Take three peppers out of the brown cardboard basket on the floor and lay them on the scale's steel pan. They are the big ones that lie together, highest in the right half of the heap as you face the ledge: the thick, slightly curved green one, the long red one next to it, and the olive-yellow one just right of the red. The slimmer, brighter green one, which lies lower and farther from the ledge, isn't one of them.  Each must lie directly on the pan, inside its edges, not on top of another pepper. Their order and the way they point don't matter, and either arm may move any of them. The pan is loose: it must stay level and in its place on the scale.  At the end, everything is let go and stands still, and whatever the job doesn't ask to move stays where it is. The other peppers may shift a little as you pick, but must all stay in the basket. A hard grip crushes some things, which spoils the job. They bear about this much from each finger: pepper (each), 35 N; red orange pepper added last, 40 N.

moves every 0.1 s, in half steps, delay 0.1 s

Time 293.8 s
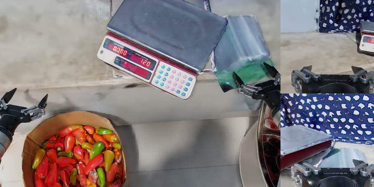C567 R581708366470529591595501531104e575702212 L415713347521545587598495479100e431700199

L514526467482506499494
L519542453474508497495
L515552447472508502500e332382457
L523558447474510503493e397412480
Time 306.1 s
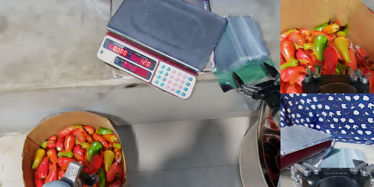C567 R581708366470529591595501531104e575702212 L451797301518589541591500459053e395682205

L502520508
L504516506
L502514506
L502514506e497500520
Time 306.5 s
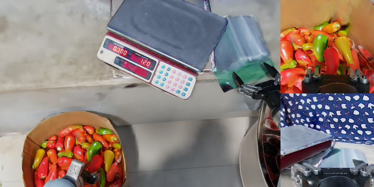C567 R581708366470529591595501531104e575702212 L451800303518589541591501459053e396683208

L504514506500498500500e497500524
L500512506
L500506502500500500492
L502502502500500498492
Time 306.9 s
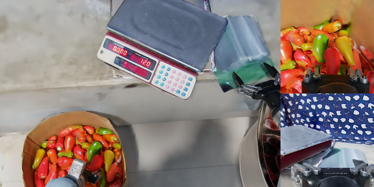C567 R581708366470529591595501531104e575702212 L452803304517589541591501460051e396684211

L500500500500500498485
L500500500500500500485
L500500500500500500485
L500500498500500500492
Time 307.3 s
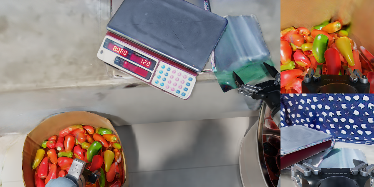C567 R581708366470529591595501531104e575702212 L452803304518589541591500460046e396684211

L500500498500500500492
L500500500500500500492
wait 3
L498452500
L496404500
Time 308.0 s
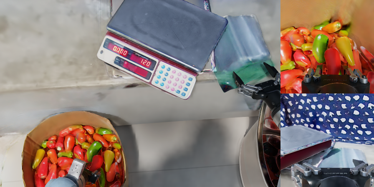C567 R581708366470529591595501531104e575702212 L452801303518589541591500460046e395683211

L501376510
L509374511
L519378519504500496490e460454508
L524380529506500496490e463460520
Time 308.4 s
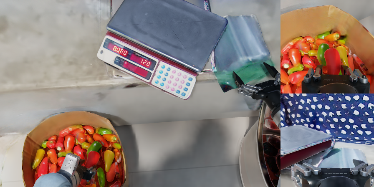C567 R581708366470529591595501531104e575702212 L451780304517590541592500460046e388675208

L536386544510502497490
L547390551510500497490
L551396559510498495490e482482565
L555400563512500497490
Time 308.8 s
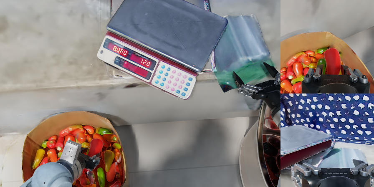C567 R581708366470529591595501531104e575702212 L458759311519587545592500462045e383670214

L556404565514500497490
L561404563512502495490
L559404563512500495490e504490580
L556404565514500497490
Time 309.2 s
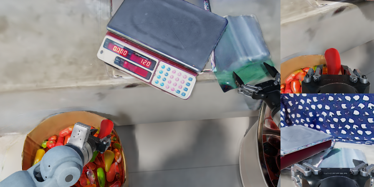C567 R581708366470529591595501531104e575702212 L468741323521583551593500463045e382669228

L561404563512500495490
L559404561512500495490e519492581
L556404565512500497490e523488585
L558408565512500497490
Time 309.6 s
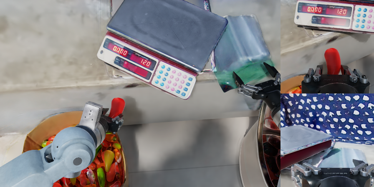C567 R581708366470529591595501531104e575702212 L479723335522579558593500464045e386668244

L560414569512500497490
L558420571510498497490e543488589
L558428573508498498490e545480591
L558436573508498498490
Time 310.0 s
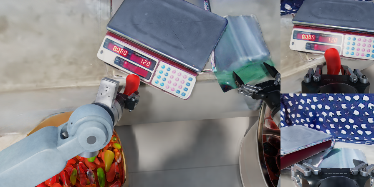C567 R581708366470529591595501531104e575702212 L491707348524574563594500465045e394667260

L552452565506498498490
L547464559504498498490e536466566
L539470552e526454564
L539474556504500502490
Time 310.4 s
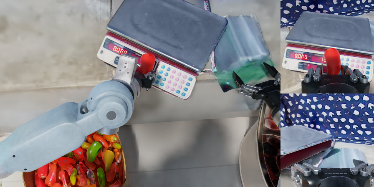C567 R581708366470529591595501531104e575702212 L503697361524572565594499466045e404663276

L545480557
L543486554e537460552
L543490554e535450552
L541492560
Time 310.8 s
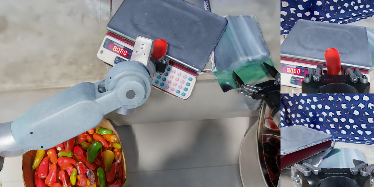C567 R581708366470529591595501531104e575702212 L511695370525571566594499465045e411657285

L543498554
L543500556e546458543
L545500557e548446545
L539496558
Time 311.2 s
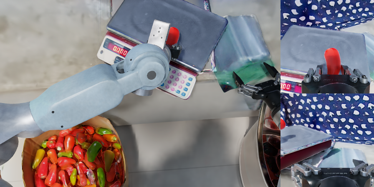C567 R581708366470529591595501531104e575702212 L522694381525571566594500465045e422650294

L537508554
L533518548e548464529
L528520540498498502490e541456526
L516510535
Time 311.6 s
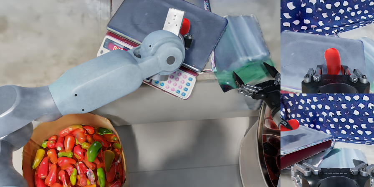C567 R581708366470529591595501531104e575702212 L529697389525572565594499465045e429644299

L509514523
L501520510e508478508
L502522504e504474508
L500514506
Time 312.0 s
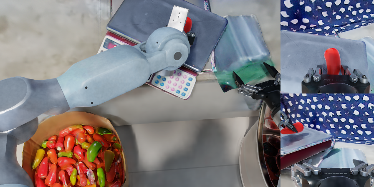C567 R581708366470529591595501531104e575702212 L531701392524572565594500466045e433640301

L502512506
L502512504
L504516502e506484504
L504516502e508482506
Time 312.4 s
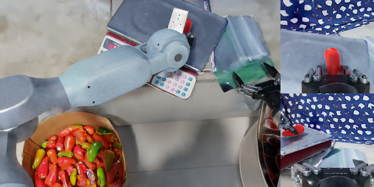C567 R581708366470529591595501531104e575702212 L531703393524572565594500466045e434639302

L500504504
L500502502500500502517
L500502502500500502517
L500500502500500500514
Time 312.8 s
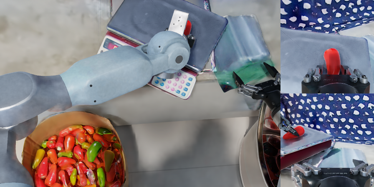C567 R581708366470529591595501531104e575702212 L532705393523572565594500466057e435637302

L500498502500500500505
hold
hold
hold
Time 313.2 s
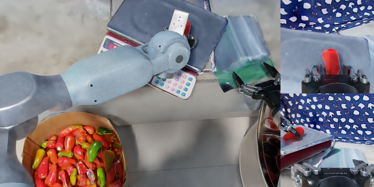C567 R581708366470529591595501531104e575702212 L532705393523572565594501466061e434637302

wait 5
L491456483
L482414467
L472422456502498498500
L467460444502496498500
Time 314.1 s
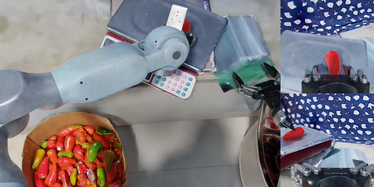C567 R581708366470529591595501531104e575702212 L528695390522572565595501467061e430634302

L463490442
L465500442500498500500
L459508440500494500500e453498481
L461512440e455500479
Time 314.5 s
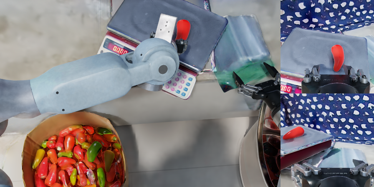C567 R581708366470529591595501531104e575702212 L519693378519572567596500472061e419633298

L459516442498496500496
L455518441
L461522440498496500500
L459524442498496500500
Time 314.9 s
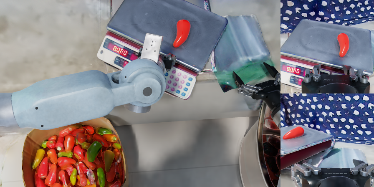C567 R581708366470529591595501531104e575702212 L511695369517572567597500475059e411634294

L459526440496496498500
L457528444
L461530444496496500500
L459536442496494500500
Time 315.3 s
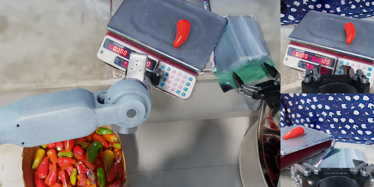C567 R581708366470529591595501531104e575702212 L502699359516573566598499478058e403636288

L461536446
L461540446496496500500
L463542446494496498500
L465542448494496498500
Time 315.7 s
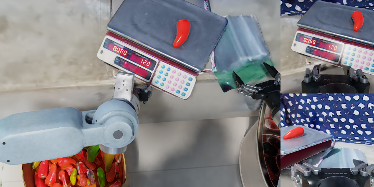C567 R581708366470529591595501531104e575702212 L494706349514574566598498482058e396638282

L463544450494496498500
L465548448492496498500
L467550450492496498500
L469550452494496498500
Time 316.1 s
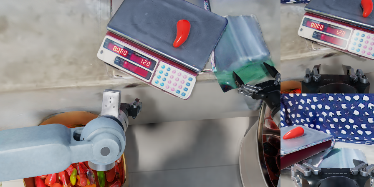C567 R581708366470529591595501531104e575702212 L486715339513577563599495485058e389641274

L467554452492496498500
L469554454492498498500
L470556458492498498500
L470560456492496498500
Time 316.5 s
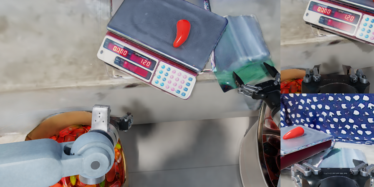C567 R581708366470529591595501531104e575702212 L480725331513579560599493488058e385643268

L470558458492496498500
L468560458492496498500
L464560460492496498500e480518457
L466560460492496498500e482518459
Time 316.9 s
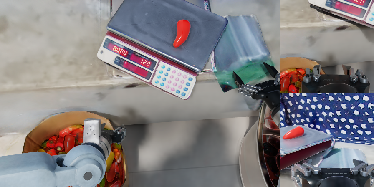C567 R581708366470529591595501531104e575702212 L475736324514582556599490490058e381645261

L466560462492496498500
L468560462492496498500
L466560462492496500500
L468560462492498498500
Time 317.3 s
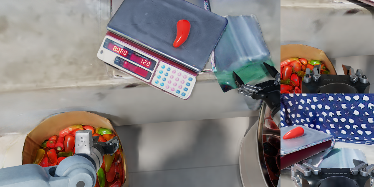C567 R581708366470529591595501531104e575702212 L470746318514584553599488493058e379647256

L468564462492498498500
L466562464492496500500
L476566469492496500500e499524476
L479570475494498500500e503530478
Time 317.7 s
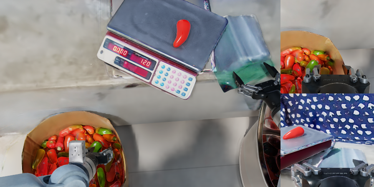C567 R581708366470529591595501531104e575702212 L465758311515586549599486495058e378649252

L481570477494498498500
L489570483
L493574490496498500500
L497570488494500502500
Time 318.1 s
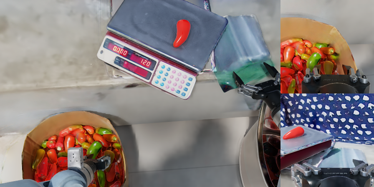C567 R581708366470529591595501531104e575702212 L462771308516587547599484496058e379654250

L494546494
L500536496
L502536496
L502536496e512524495
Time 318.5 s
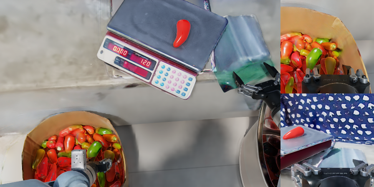C567 R581708366470529591595501531104e575702212 L463780308516588545599484496058e382658251

L500530496498500500500e508522492
L502524498
L502518498
L500518498
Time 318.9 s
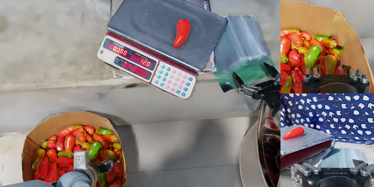C567 R581708366470529591595501531104e575702212 L463785308516588544599484496058e384662251

L502516498
L500516498
L502514496498500500500
L500510496
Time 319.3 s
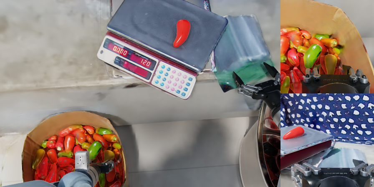C567 R581708366470529591595501531104e575702212 L463788308516588544599484497058e386664251

L500506496
L500502496
L500502496
L500502496
L500502496
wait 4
L505524510
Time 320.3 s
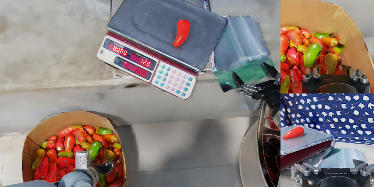C567 R581708366470529591595501531104e575702212 L463789308516589543599484497058e387664252

L509544521
L507548524
L497528516
L499524514
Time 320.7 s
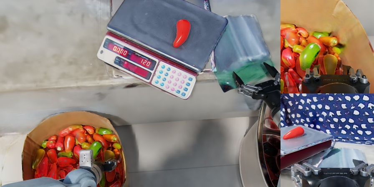C567 R581708366470529591595501531104e575702212 L465796311516589543599484496058e390668254

L503524514
L505524514
L499520510
L502516508
